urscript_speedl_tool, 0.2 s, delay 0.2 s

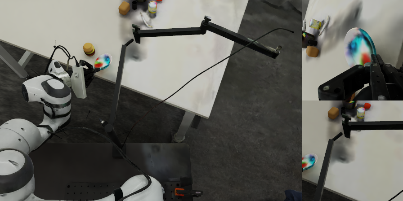R -252 1006 567, 60 54 59, -2 74 -67, 4. Camera 1058, 0 92 38, 100 0 0

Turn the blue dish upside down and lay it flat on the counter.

speedl(in_tool([0.041, -0.026, 0.010, 0.18, 0.17, -1.68]), a=5)
rq_move(255)
